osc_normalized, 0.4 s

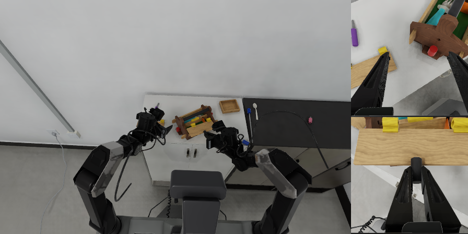R 380 -86 103, 72 49 -49, 47 -86 -18, 13. L 409 116 147, 73 -44 -52, -52 -86 1, 69. Camera -84 50 927, 56 2 -83, 3 -100 0

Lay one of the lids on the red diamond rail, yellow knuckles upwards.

[0.041, 0.018, -0.028, -0.004, 0.005, 0.015, 1.00, 0.001, 0.002, 0.000, 0.000, 0.000, 0.000, -0.32]
